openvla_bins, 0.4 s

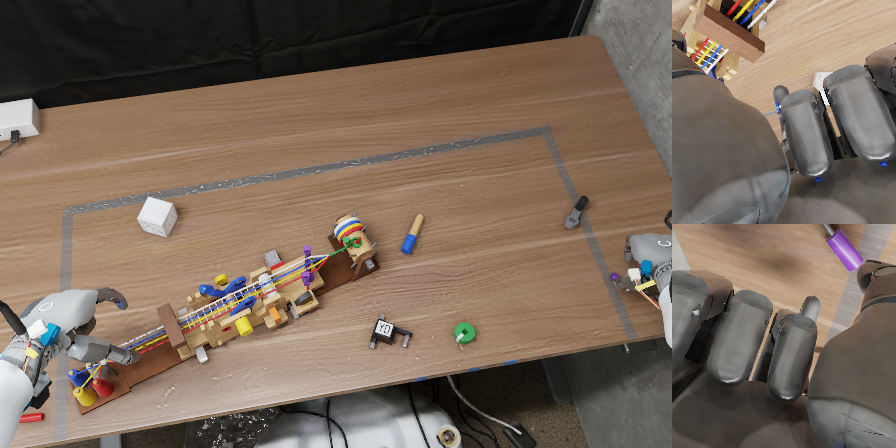R 540 86 1175, 14 43 89, -47 82 -32, 35, tips -64 -141 233, -61 -186 234, -30 -145 134, -9 -147 131, 10 -153 122. L -327 169 963, 26 48 84, -38 -75 55, 78, tips -72 124 225, -72 217 225, -30 153 127, -9 155 123, 10 161 115. Camera 1131, 0 -47 -88

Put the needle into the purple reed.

130 132 135 129 129 130 95 128 128 128 128 128 128 128 128 128 128 128 128 128 128 128 128 128 128 128 128 128 215 128 128 128 128 128 128 128 128 128 128 128 128 128 128 128
